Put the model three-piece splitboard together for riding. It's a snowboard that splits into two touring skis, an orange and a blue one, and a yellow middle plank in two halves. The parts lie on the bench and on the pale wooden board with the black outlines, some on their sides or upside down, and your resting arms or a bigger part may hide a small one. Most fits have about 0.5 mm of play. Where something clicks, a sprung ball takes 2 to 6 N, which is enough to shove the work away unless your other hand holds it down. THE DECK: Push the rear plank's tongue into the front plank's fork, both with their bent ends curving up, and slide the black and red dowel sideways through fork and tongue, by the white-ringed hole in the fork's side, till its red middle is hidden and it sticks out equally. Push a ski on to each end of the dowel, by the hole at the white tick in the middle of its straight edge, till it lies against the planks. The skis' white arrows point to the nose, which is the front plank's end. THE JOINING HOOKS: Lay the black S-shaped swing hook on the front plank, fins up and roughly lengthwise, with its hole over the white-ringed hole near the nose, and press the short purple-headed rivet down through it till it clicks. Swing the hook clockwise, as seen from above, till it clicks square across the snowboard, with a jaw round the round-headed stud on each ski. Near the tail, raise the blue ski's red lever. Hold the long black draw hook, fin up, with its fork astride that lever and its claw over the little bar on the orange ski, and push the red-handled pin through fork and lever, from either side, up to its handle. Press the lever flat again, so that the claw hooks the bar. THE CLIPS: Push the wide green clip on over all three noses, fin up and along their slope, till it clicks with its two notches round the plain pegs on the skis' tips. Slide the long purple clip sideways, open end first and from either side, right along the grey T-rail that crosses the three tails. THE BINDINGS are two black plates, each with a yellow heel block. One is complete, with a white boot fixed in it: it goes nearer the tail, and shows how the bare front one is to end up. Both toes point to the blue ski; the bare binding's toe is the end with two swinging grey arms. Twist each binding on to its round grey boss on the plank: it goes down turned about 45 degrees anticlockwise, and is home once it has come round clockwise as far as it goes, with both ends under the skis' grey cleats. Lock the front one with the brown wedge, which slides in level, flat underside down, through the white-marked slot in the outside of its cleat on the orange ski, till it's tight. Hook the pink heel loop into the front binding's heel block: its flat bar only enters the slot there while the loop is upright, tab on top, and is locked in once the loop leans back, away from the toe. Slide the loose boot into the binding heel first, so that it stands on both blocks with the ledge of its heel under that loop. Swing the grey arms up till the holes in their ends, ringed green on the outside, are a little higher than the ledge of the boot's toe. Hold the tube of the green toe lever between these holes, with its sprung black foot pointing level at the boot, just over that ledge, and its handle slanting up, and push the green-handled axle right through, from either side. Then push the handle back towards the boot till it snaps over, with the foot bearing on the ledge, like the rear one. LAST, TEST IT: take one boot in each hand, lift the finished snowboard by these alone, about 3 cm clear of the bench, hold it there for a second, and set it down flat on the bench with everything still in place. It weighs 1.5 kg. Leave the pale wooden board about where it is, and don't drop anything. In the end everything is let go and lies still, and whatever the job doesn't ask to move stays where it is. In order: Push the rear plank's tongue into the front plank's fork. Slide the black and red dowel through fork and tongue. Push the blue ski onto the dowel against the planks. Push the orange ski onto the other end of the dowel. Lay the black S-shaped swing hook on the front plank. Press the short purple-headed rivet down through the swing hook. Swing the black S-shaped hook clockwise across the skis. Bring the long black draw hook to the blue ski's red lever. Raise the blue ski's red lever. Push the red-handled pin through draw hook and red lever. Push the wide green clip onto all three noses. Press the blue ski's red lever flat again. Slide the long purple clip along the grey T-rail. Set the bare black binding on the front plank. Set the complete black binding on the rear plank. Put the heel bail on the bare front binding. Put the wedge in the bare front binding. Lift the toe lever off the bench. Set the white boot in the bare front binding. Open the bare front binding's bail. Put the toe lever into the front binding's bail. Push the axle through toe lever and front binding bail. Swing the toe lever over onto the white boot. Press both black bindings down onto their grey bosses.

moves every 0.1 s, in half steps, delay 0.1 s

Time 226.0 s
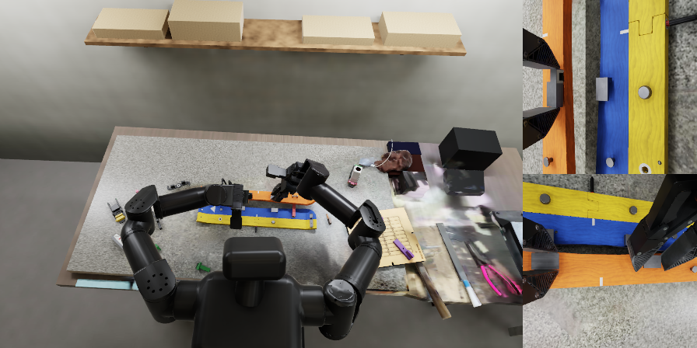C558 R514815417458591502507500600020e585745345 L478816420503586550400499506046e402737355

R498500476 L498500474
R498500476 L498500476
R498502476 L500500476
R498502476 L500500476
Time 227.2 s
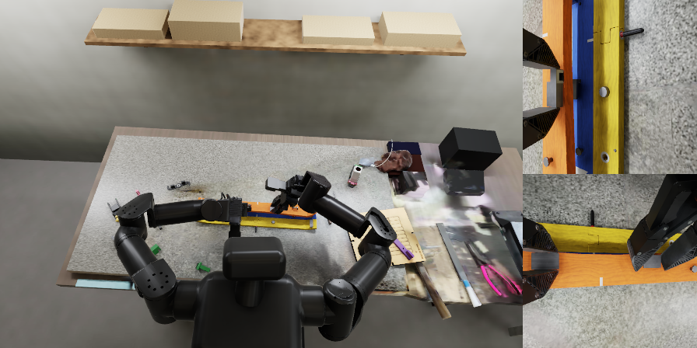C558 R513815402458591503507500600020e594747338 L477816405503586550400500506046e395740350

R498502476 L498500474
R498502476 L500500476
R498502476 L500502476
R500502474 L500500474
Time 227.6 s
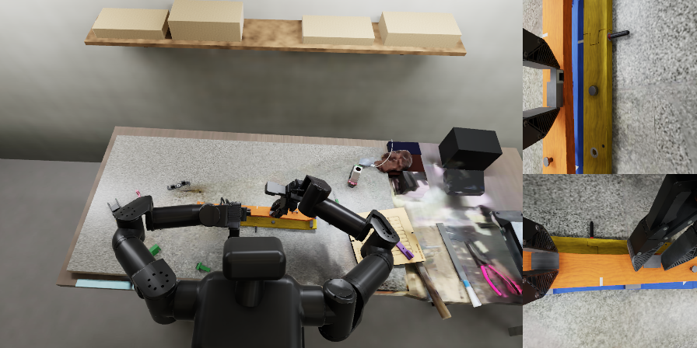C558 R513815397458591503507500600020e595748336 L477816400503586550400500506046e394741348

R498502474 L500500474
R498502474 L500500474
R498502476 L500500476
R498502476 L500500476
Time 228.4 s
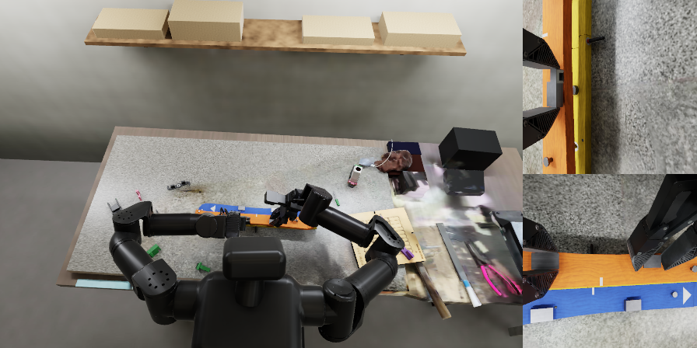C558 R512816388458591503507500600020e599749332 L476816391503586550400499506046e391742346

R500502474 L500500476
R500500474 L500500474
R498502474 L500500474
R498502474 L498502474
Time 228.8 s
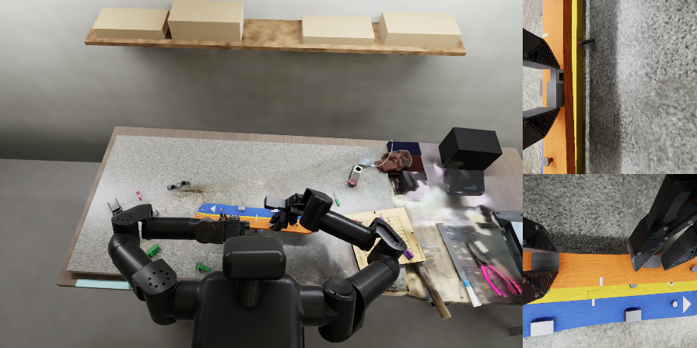C558 R512815383458591503507500600020e600750330 L476816386503586550400499506046e390743344

R498502474 L500502474
R498504474 L500502476
R498506476 L500504476
R498508476 L498508476
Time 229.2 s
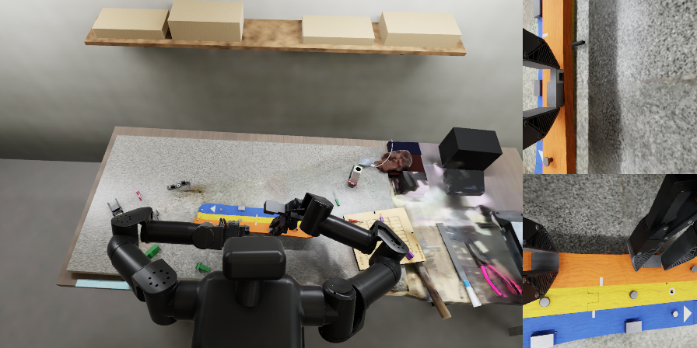C558 R511816378458591503507500600020e601751328 L475816381503586550400499506046e389745343

R498510476 L500510476
R498514476 L500512476
R498516478 L500514478
R499518480 L501516480
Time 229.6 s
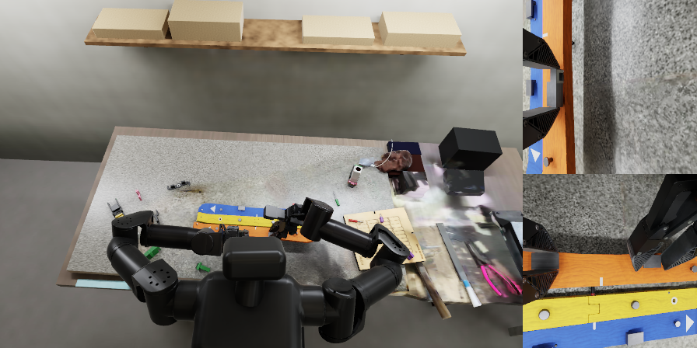C558 R511818374458591503507500600020e602752326 L475818377503586550400499506046e389746341

R499518482 L501516482
R499514488 L501512488
R499514490 L501512490
R499514490 L499512490
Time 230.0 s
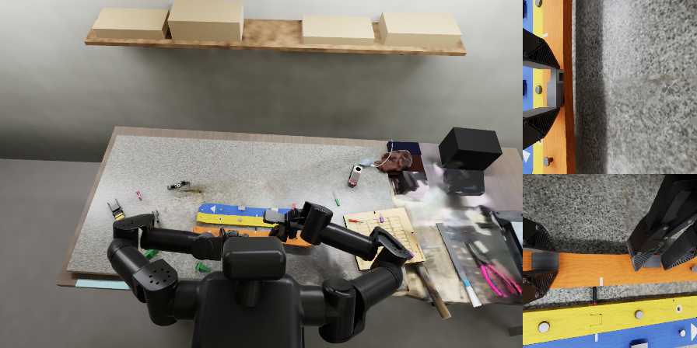C558 R511821371458591502507501600020e603753324 L475821374503586550400499506046e389748340

R499514488e506498496 L501514488
R499514492e504496498 L501512492
R502512496 L502512496
R502514496 L502512498
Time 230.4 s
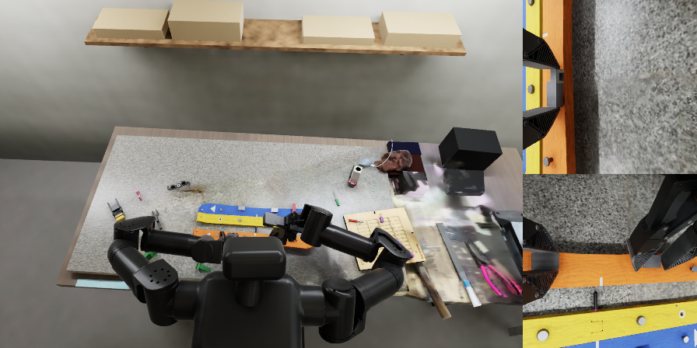C558 R511823369458591503507500600020e603753323 L475823372503586550400499506046e389749339

R502512496 L502510496
R502512498 L502510498e502496506
R502512502 L502510502e505494508
R500510504 L502508504
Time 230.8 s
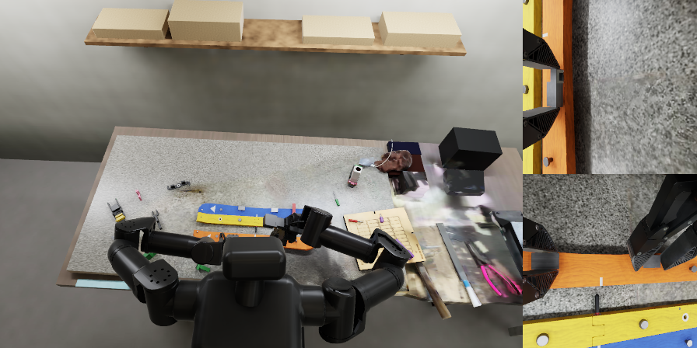C558 R511825368458591502507501600020e603754323 L475825371503587550400500506046e389750339

R500510502 L502506504
R500510502 L502506504
R500508502 L502504502
R500506502 L502504504
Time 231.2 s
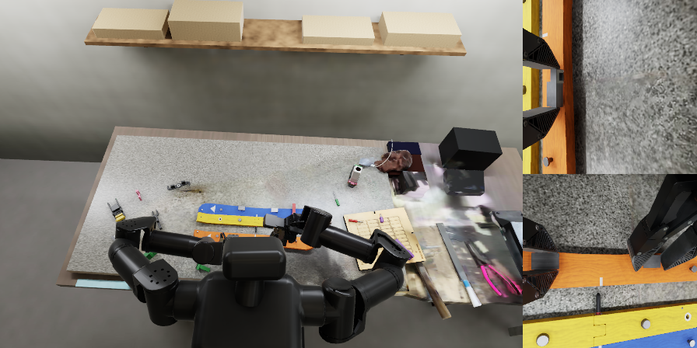C558 R511826369458591502507501600020e603754323 L475826372503587550400500506046e389750340

R500506504 L502504504
R500506504 L502504506
R500506504 L502504506
R500506504 L502502506
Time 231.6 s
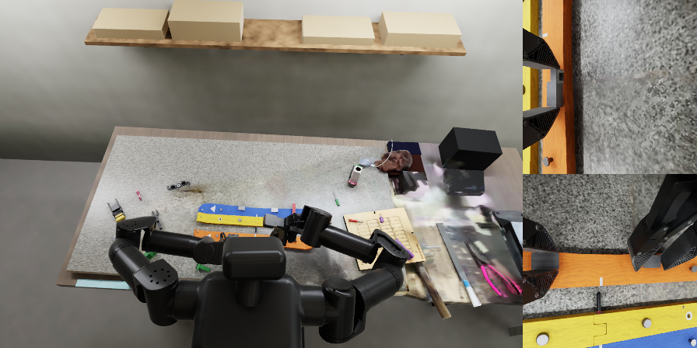C558 R511827369458591503507500600020e603754323 L475827373503587550400500506046e389750340

R500504504 L502502506
R500504504 L502502504
R500502504 L502500506
R500502506 L502500506
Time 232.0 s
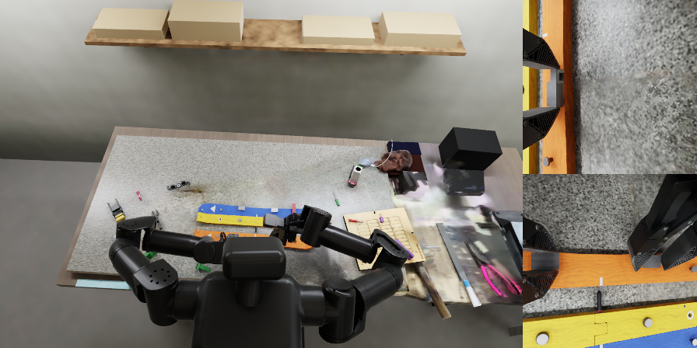C558 R511827370458591502507501600020e603754323 L475828373503587550400500506046e390750340

R501502508 L503498508
R501502508 L503498508
R502500506 L503498508
R502500504 L502498504
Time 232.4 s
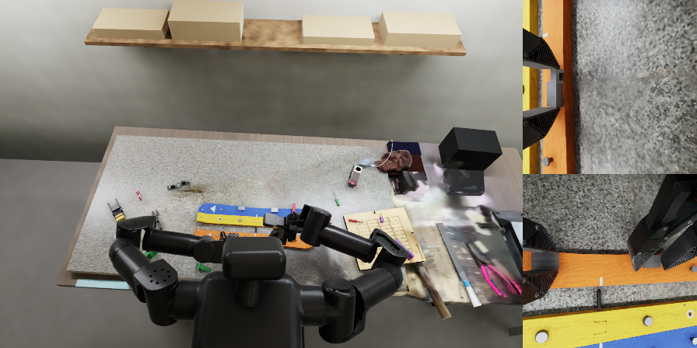C558 R511827371458591502507501600020e602754323 L475828374503587550400499506046e390750340

L502498504
L502498504
L502498504
L502498504
L502498504
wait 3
R500502502 L502500500
L500502500
R500502504 L500502502
R500502504 L500502504
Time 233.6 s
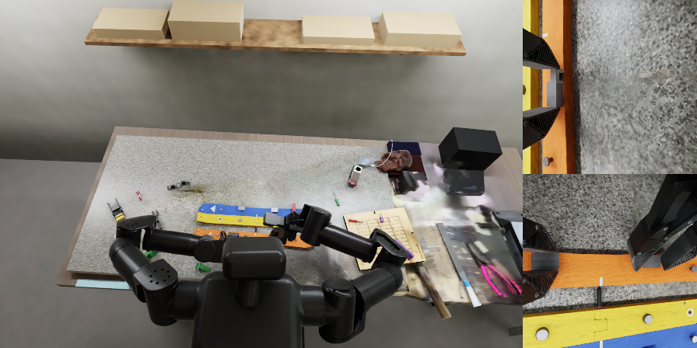C558 R511828371458591502507500600020e602754324 L475828375503586550400500506046e390749340

R500502506 L500500504
R500502506 L500500504
R502502506 L500500506
R502502506 L502500506
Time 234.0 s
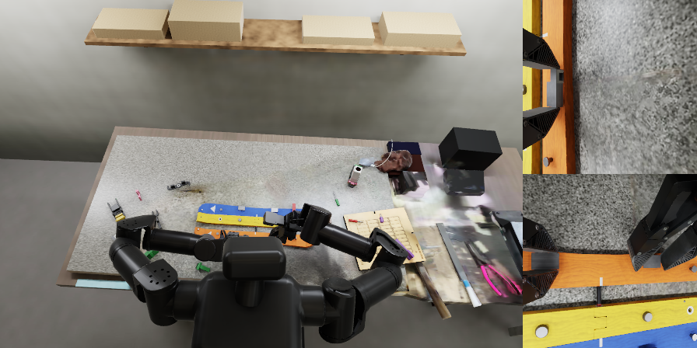C558 R511828372458591502507500600020e602754324 L475828376503586550400500506046e390749341

R501502510 L501502508
R501504512 L501502512
R501502508 L501502508
R503502508 L500502506
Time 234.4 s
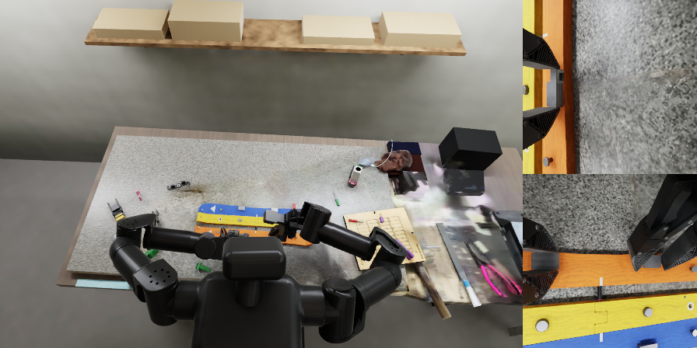C558 R511828374458591503507500600020e602754325 L475828377503586550400500506046e390749341

R501502508 L501502508
R500502506 L500502506
R500502506 L500502504
R500502506 L500502506
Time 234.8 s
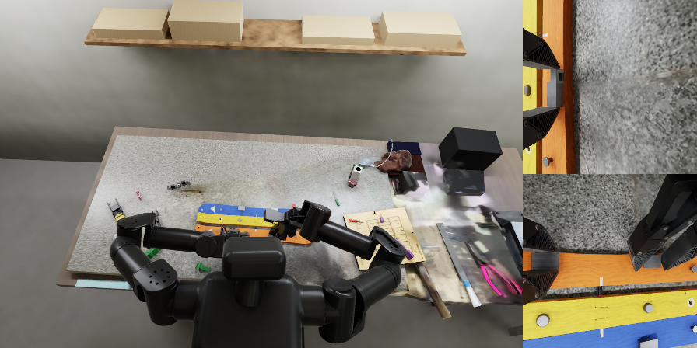C558 R511828376458591503507500600020e601754325 L475828379503586550400500506046e391749342

R500502506 L500502506
R500502506 L500502504
R500502506 L500502504
R500502506 L500502504
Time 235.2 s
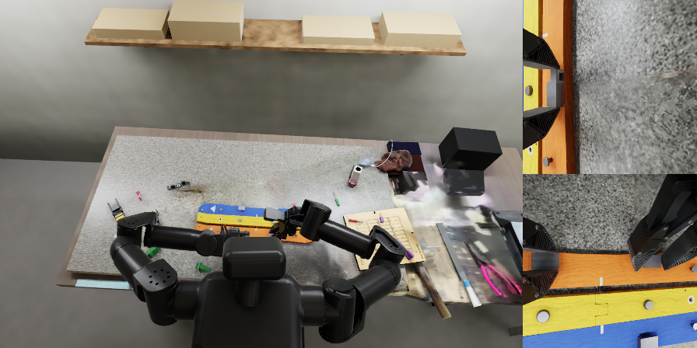C558 R511828377458591503507500600020e601754326 L475828380503586550400500506046e391748342

R500502504 L498502504
R500502504 L498502504
R500502504 L500502504
R500502504 L500502504
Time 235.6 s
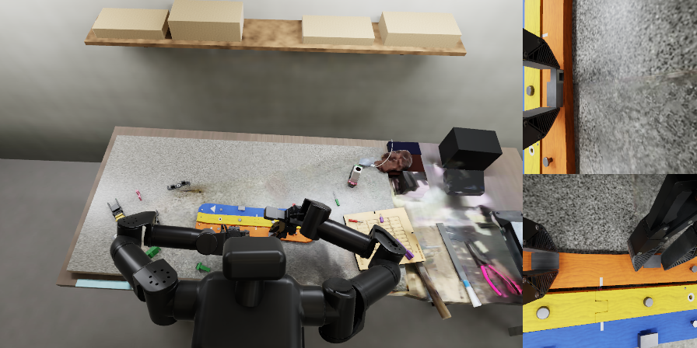C558 R512828378458591503507500600020e601754326 L476828381503586550400500506046e391748342

R500502504 L500502504
R498502504
R498502504 L498502502
R500502504 L498502502
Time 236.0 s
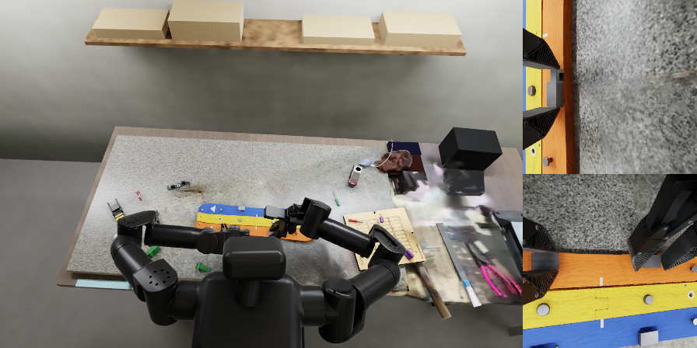C558 R512828379458591503507500600020e600753327 L476828382503586550400500506046e391748343

R500502504 L500502504
R500502504
R500502504 L500502502
hold
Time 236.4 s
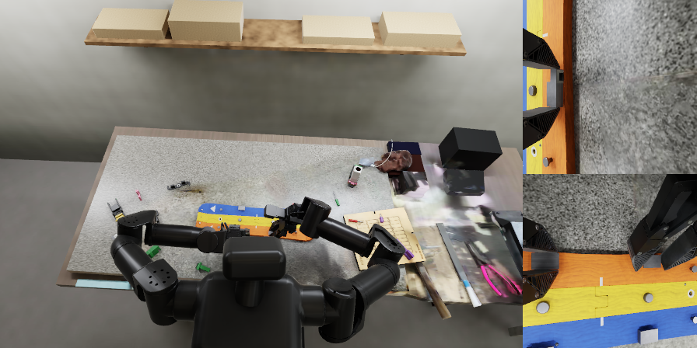C558 R512828380458591502507501600020e600753327 L476828383503586550400500506046e391748343

hold
hold
hold
R500502500502500500514 L500502500500500502514
R500502500502500500514 L500502500500500502514
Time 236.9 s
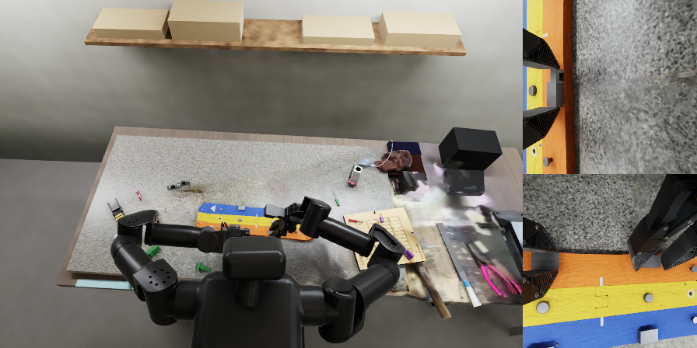C558 R512828380458591503507500600020e600753327 L476828383503586550400500506046e391748343

R500502498500500500512 L500500498500500500513
R500502494498500500505 L496500498500500500506
R500502494 L496502498
R500502494 L494502498
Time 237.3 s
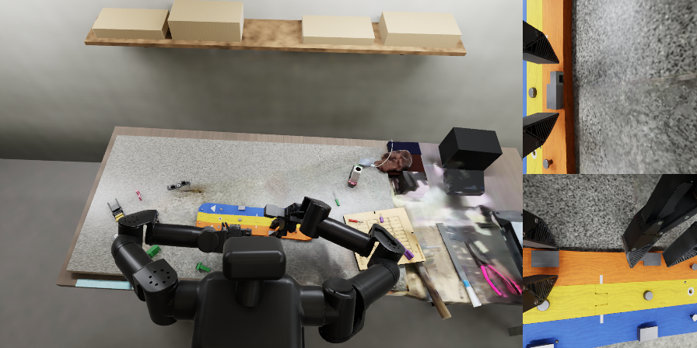C558 R512828381458591504507499600032e600753327 L476828383503586550400500507058e392748343

R500502494 L494502498
R500502494 L494502498
R502490494 L496492496
R506478496 L495482492
R506470500 L496476494
R506468502 L498474498
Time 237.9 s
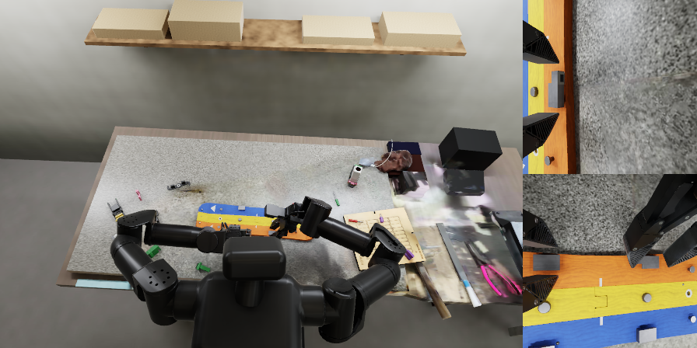C558 R512825380458591503507500600032e601752327 L476826382503587550400500507058e391747343

R504480502 L496482500
R502490502 L498492502
L496498500
hold
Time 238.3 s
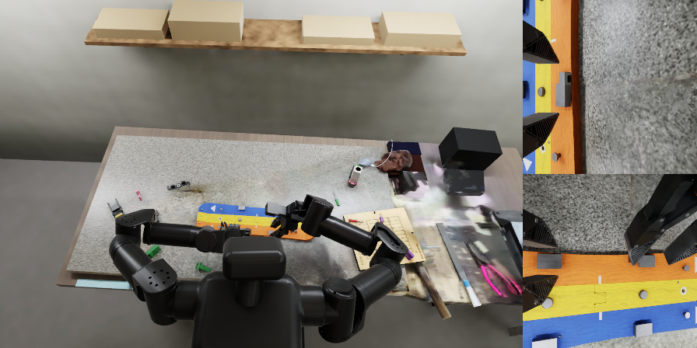C558 R513822380458591503507500600032e602751327 L476824382503586550400500507058e390746343

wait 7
L477488516496500504500e490478503
L439460540491504511500e470438504
L432442555495504510500e464428501
L461456545e480458499
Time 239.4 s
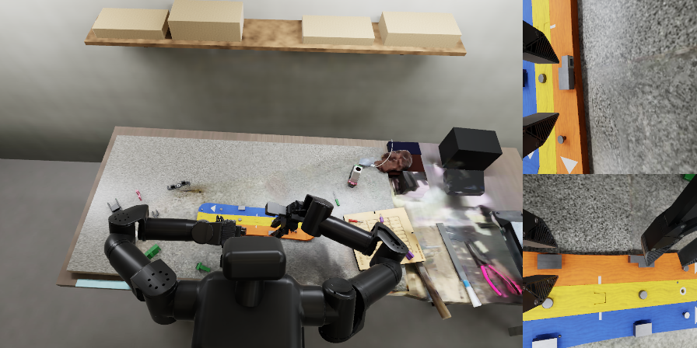C558 R513822380458591503507500600032e602751327 L467818386499589545401494509058e387740343

L489484517
hold
hold
hold
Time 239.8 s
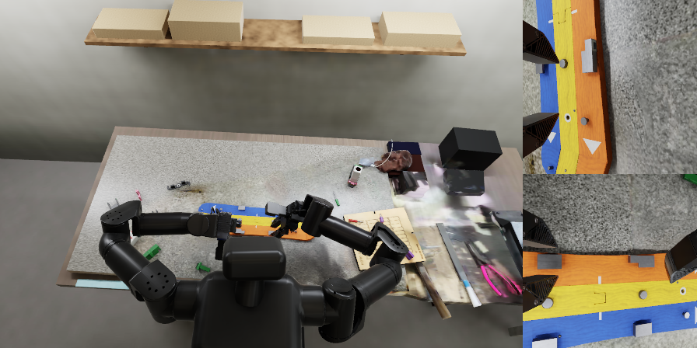C558 R513822380458591503507500600032e602751327 L466816388499589546401494509058e385736343

hold
L498502506e502500502
L492504523502500502500e502500502
L483504549504498502500e502500504
L475504572506496502500e504498504
L462504591506494504500e504498506
